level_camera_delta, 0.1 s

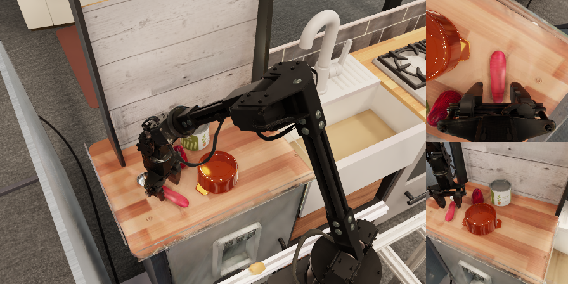R -90 656 454, -1 100 1, -56 0 -83, 36. Camera 682, 0 76 65, 100 0 0

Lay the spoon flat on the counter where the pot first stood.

R501514499500500500499
